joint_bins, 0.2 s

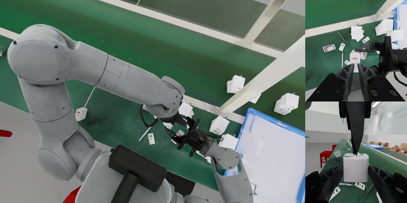R joints -108 -33 75 -125 38 -4 42, 266 -19 172, 17 98 -14, 99 -16 4, 55. L joints 125 72 -141 -123 156 18 45, 263 -8 220, 3 -14 -99, -16 -98 13, 8. Camera 79 -28 1014, 26 14 -95, 46 -89 0

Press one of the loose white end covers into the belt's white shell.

128 128 128 128 128 128 128 49 131 130 129 128 131 125 125 23
